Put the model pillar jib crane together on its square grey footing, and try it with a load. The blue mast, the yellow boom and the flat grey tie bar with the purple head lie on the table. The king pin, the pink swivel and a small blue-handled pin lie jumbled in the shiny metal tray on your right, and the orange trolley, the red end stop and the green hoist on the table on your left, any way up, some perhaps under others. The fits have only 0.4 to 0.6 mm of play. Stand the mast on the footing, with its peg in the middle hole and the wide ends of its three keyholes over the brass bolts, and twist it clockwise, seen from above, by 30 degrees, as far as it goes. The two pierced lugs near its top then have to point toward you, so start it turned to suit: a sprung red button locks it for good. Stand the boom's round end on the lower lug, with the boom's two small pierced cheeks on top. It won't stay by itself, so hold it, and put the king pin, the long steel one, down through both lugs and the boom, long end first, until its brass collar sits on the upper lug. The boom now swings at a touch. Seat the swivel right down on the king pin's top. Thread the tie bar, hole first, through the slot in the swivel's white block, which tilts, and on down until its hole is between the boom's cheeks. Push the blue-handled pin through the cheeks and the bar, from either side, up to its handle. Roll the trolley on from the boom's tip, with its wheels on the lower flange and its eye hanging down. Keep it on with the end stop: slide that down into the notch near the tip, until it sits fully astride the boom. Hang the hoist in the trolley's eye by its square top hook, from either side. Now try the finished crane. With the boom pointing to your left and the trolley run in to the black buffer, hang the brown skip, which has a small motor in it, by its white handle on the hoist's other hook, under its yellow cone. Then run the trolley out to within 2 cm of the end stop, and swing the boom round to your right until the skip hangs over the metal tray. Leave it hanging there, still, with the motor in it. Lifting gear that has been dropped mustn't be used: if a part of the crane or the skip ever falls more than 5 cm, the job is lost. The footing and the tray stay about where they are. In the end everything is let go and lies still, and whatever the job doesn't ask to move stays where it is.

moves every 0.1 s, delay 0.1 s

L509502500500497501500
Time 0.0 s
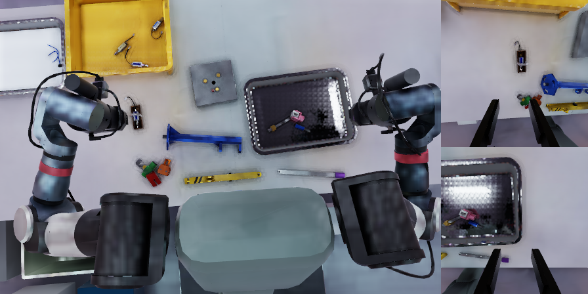C583 R605752305501600508600498509045e612708239 L422749299505600505599494508045e404699235

L519504500500493503500
L536507499501489505500e504504512
L547509499501485506500e507507520
L554511499501485507500
L560511500501483508500
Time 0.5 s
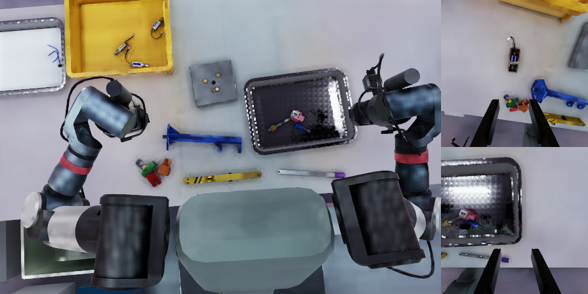C583 R605752305501600508600498509045e612708239 L439753298493600506594504533045e408701245

L564512500502481508500e510490564
L559512500503480511500e516480577
L559515499505477513500e536481583
L561517498507474514500e557481584
L562519497510469516494e579483577
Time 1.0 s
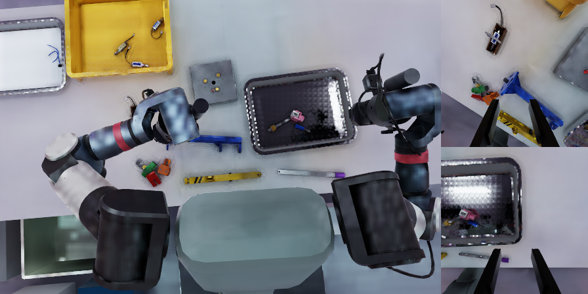C583 R605752305501600508600498509045e612708239 L470761295474597504568515572044e428699274

L563521497513466518494e596487562
L555521496516465519495e599492541
L546521495518466519500e595497520
L532517495515475515500e572501503
L521513495511482511500
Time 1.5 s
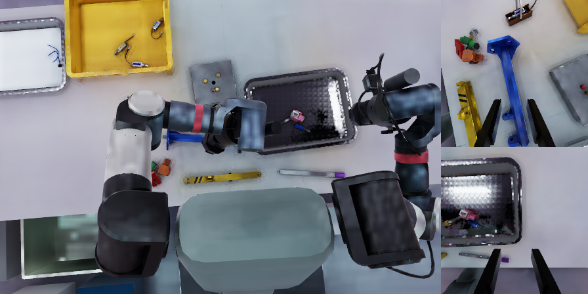C583 R605752305501600508600498509045e612708239 L491771293446584504515505599038e461697290

L512508496507487507500
L508506496504492505500
L503503498502496503500e513494501
L502501499e506493504
L500499502
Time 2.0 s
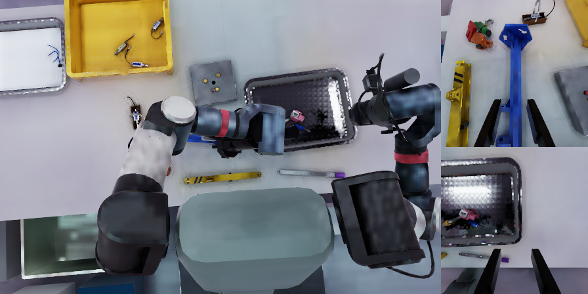C583 R605752305501600508600498509045e612708239 L494773291441581503505500600038e472697288

hold
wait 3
L499508501
L498515501
L495516500
L493514499e502495503
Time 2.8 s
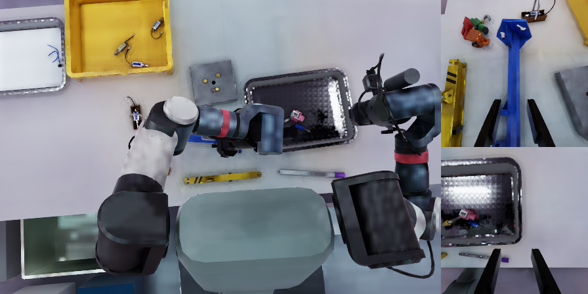C583 R605752305501600508600498509045e612708239 L493778291441581502504500600038e473697288

L492513500e501493505
L491510504
L493509501
L493508500
L496505500500500500462
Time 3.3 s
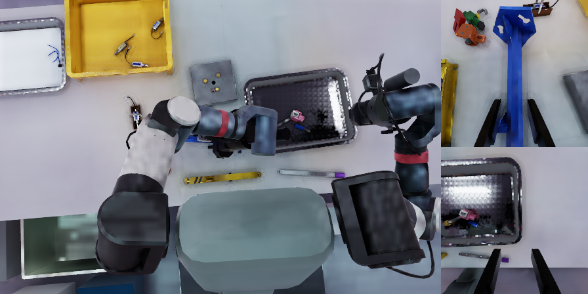C583 R605752305501600508600498509045e612708239 L490782292441581503505500600038e473697288

L498502500500500500462
L499500500500500500477
L499500500500500500476
L500501501500500500476
L500501501
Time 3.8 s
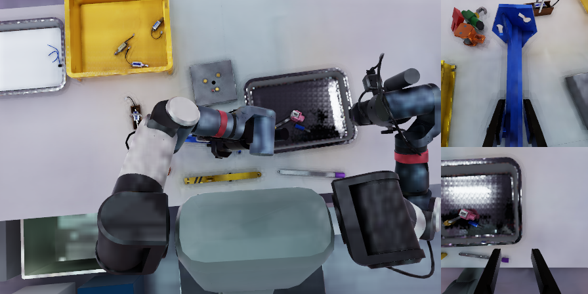C583 R605752305501600508600498509045e612708239 L489783292441581503505500600025e472697288

hold
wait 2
L500489500
L500478501
L501465513508497490490
L502458525515494480490
